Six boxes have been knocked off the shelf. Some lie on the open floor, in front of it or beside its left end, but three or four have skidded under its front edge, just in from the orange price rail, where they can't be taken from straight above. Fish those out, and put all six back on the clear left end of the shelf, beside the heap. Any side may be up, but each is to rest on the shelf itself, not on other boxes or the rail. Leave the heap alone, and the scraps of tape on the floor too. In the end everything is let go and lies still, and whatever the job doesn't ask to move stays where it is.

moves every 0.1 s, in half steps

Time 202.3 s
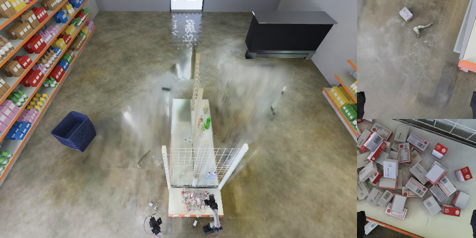C553 R592999379485588545594499534090 L426999321485586548595499532090

L523518499
L544534498499500504500
L579558496501506504495
L594562495507506506495
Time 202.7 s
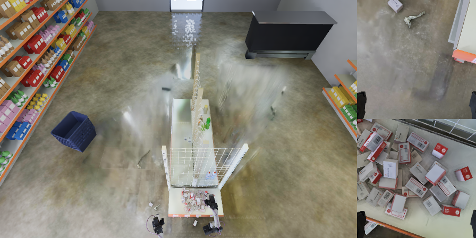C553 R592999379485588545594499534090 L437999319489588545597499525087

L601570499513508505494
L601572505516508504500
L602576512518508504500
L603574516518508502500
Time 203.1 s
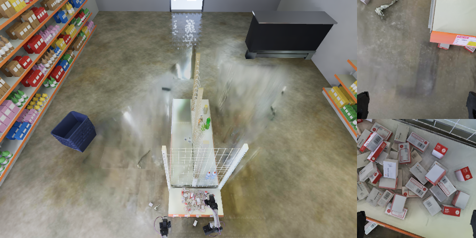C553 R592999379485588545594499534090 L457999316494588547599501510083

L605574518520508501495
L606572521521508499495
L608572523523508497495
L611572524524510495500
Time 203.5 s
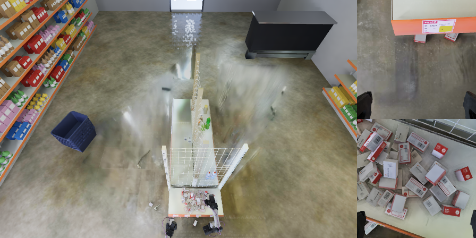C553 R592999379485588545594499534090 L477999315500587549600503494077

L613576527522510493500
L617576528522512493500
L623574529523514491495
L629574528523516489495
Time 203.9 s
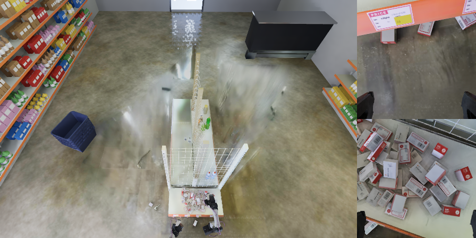C553 R592999379485588545594499534090 L495999314506586551598505480073

L632572525524516485494
L634572523523518483500
L639570522523518483500
L641570521521518482500
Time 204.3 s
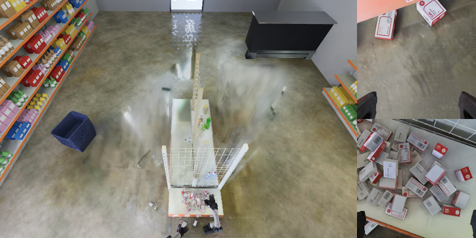C553 R592999379485588545594499534090 L514999313513585551594506466069

L646566518521518482500
L654558520522518478500
L649550523520514478500
L637552522517512479500
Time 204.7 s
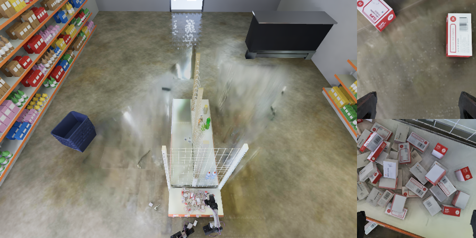C553 R592999379485588545594499534090 L535999312523582552589504455069

L611546524514508483500
L593544526513506487500
L565534528510502492500
L551530528510500494500
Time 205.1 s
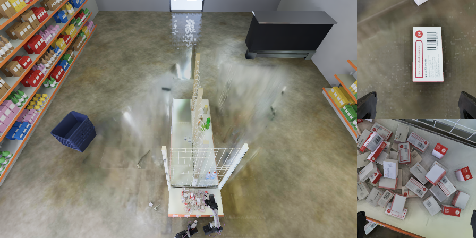C553 R592999379485588545594499534090 L548999315529579553588501452069

L530516521507500496500
L515506514507500497500
L506500510
L504500509
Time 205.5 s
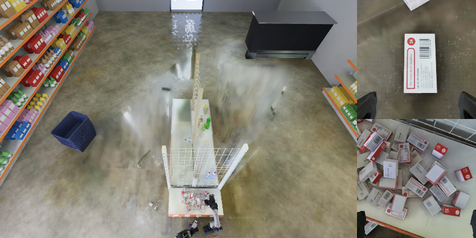C553 R592999379485588545594499534090 L550999316530579554587500452069

L504500509
L502500509
L502500509
L502500509
L502500509
L503500507
L503500507
L503500507
L502500509
L502500509
L502502509
L501502506
L501502506
L501502506
L501502506
L501502506
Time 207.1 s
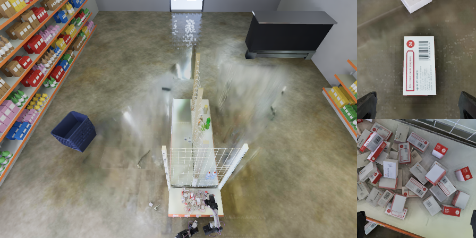C553 R592999379485588545594499534090 L551999317530578555587500451069

L501502506
L501500504
hold
hold
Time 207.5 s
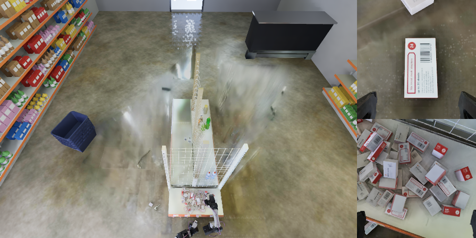C553 R592999379485588545594499534090 L551999317530577556588501452069

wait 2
L509508512
R500500500499500504500 L519518525
L523528532
L519532533
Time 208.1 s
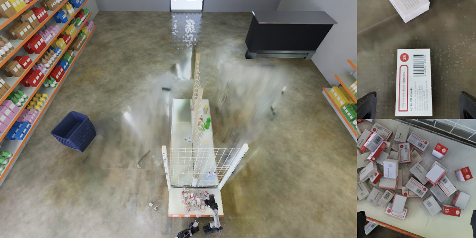C553 R592999379485588545594499534090 L555999320530577557587501452069

L512532527
L510528519
L508524508
L506522501
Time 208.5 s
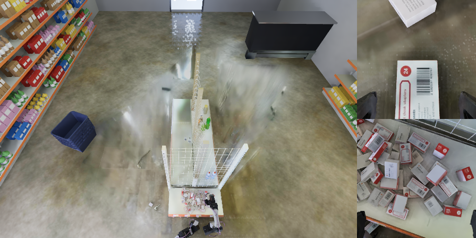C553 R592999379484588545594500534090 L556999324529577557588503452069

L504522499496504499460
L502522499496502499460
L503516497497502497460
L497516495494502499465
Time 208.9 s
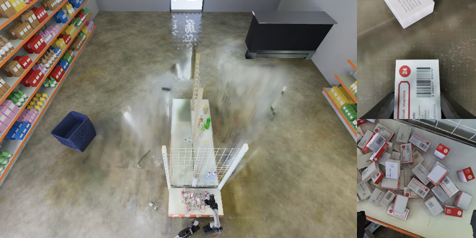C553 R591999379483588545594501534090 L557999325530576558588502452035

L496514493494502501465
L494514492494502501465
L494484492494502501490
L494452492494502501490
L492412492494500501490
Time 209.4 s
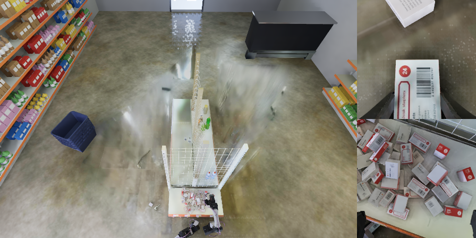C553 R591999379483588545594500534090 L556999324529577557587503452035

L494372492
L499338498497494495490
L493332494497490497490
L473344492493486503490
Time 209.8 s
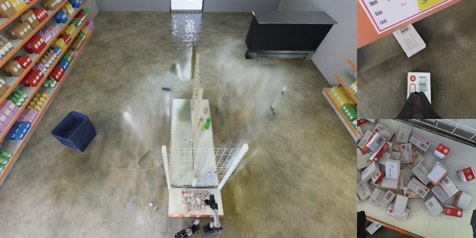C553 R591999379483588545594501534090 L558999325531575559588500453000

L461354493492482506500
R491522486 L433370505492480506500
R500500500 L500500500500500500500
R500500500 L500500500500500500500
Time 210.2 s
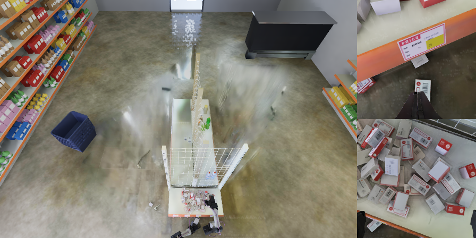C553 R591999378483589543594501534090 L556999327529574561591499458000

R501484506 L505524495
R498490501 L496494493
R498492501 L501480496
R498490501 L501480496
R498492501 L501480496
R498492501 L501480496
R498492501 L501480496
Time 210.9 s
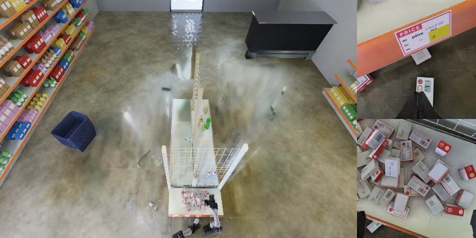C553 R591999378483588544594501534090 L556999327527575560591501458000

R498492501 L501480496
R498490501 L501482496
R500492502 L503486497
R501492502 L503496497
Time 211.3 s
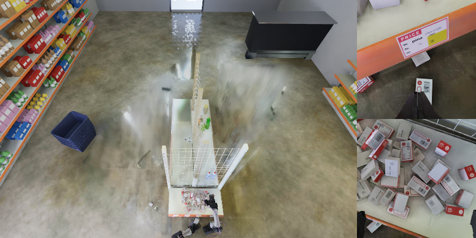C553 R591999378483588544594501534090 L556999327528574561591500458000

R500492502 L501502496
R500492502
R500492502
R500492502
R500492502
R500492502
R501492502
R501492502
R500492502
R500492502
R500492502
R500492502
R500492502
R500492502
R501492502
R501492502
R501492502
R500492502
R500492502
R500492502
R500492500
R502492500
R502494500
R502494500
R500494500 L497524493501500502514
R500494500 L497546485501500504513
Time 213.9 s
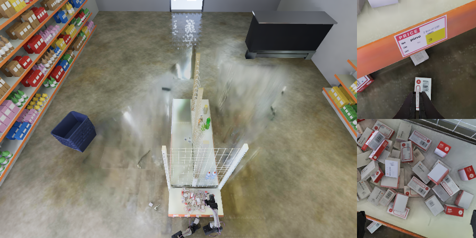C553 R591999378483588544594501534090 L556999326529575560590500457007

R500494500 L494584474499502504524
R502494500 L491616469499504506514
R502494500 L485632466496506507521
R502494500 L488624464497508505514
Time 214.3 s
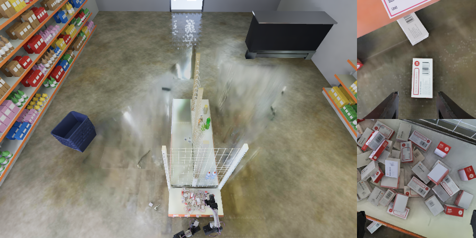C553 R591999379483588544594501534090 L554999319527578557589503454035

R500496500 L501600480498506500521
R500496500 L512584493501504494514
R502496500 L516568510501502494521
R502496500 L515558516501502496514
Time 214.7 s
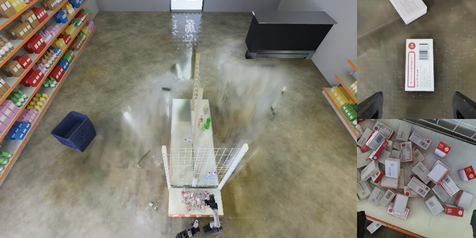C553 R591999379483588544594501534090 L554999317528579555588503452062

R502496500 L513536515503502497507
R502496500 L515518514
R500496500 L510512511
R500496500 L506514510
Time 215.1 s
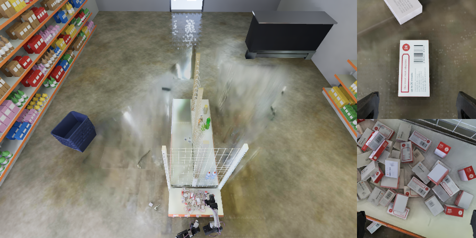C553 R591999379483588544594501534090 L556999317530578555587501452065

R500496500 L502516509
R502496500 L500516508
R502496500 L498518508
L499518506
L499518506
L499518506
L499518506
L498518508
L498518508
L499518506
L499518506
L499518506
L498518508
